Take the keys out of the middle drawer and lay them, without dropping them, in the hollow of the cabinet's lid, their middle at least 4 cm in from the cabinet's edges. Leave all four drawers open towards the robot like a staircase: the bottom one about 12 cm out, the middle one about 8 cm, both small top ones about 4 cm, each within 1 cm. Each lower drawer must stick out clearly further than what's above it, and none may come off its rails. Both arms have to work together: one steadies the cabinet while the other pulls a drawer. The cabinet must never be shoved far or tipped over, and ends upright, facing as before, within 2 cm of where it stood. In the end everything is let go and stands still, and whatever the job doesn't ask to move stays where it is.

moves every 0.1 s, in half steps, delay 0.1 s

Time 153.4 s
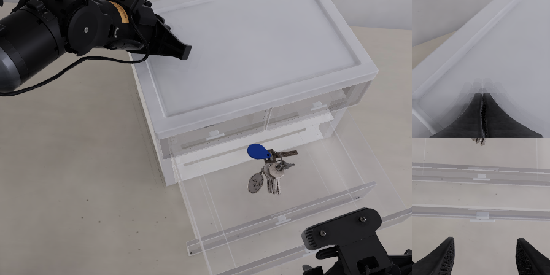C561 R542634276487589545595498531054 L483617361537571560585500448000

R499470540482500500500 L502508498
R494492541478492498500 L502508496
R490504543480484504500 L502508498
R482504546487478511500 L502508498
R480502550493474515506 L502508498
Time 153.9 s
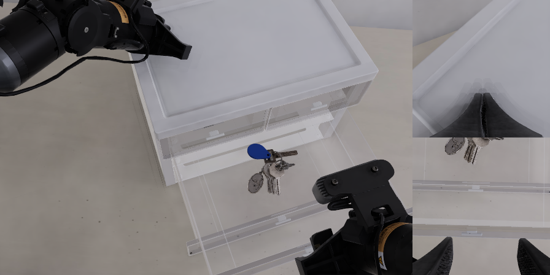C561 R542631285487594533594502534056 L483617361537571560585500448000

R480502552500470518506 L502508496
R481504554504468518505 L502508498
R481504554508468519500 L502508498
R481506554512468519500 L502508498
R483508556516468519500 L502508496
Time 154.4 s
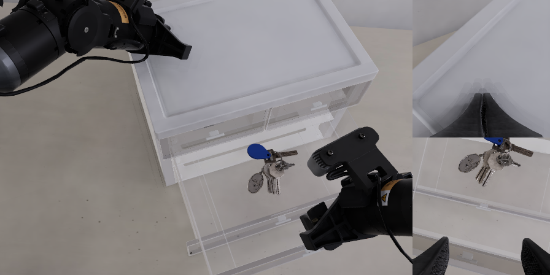C561 R540633295471592527584510553063 L483617361537571560585500448000

R485512556520468518500 L502508496
R487516553522468518500 L502508498
R488520547521472514506 L502508498
R492522541519476512506 L502508498
R493520533517482509500 L502508496
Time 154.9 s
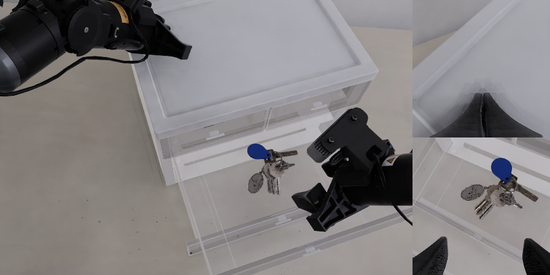C561 R537635305456584531568509573068 L483617361537571560585500448000

R496516522511490507500 L502508496
R498514518508492505500 L502508498
R497514516508494505500 L502508498
R497514516508494505500 L502508496
R498514518508494505500 L502508498
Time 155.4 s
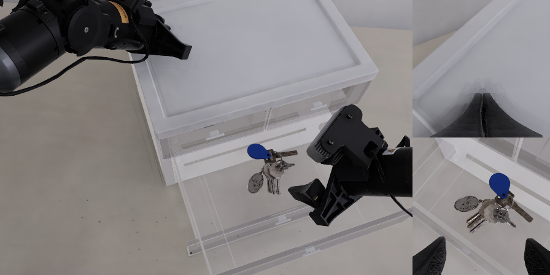C561 R536637309450580533561505579068 L483617361537571560585500448000

R500514518508494503500 L502508498
R499514516508496503500 L502508496
R501512510 L502508496
R500510504 L502508498
R502508502498504504500 L502508496
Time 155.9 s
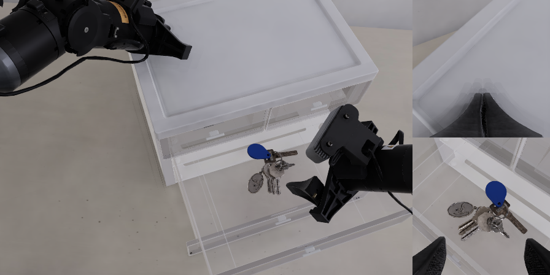C561 R536638311448578535556501583068 L483617361537571560585500448000

R502508500496506502500 L502508496
R502508500496506502500 L502508498
R502508500496506502500 L502508498
R500506500 L502508498
R500504500 L502508496
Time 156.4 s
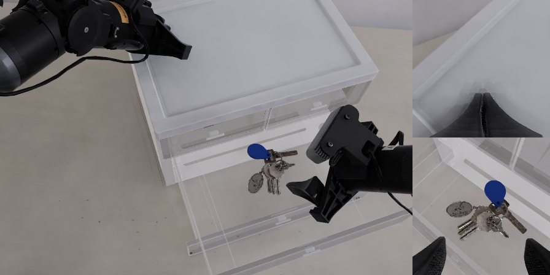C561 R536639311448578535557501582068 L483617361537571560585500448000

L502508496
L502508498
L502508498
L502508496
L502508498
R483518514 L502508498
R470534525 L502508496
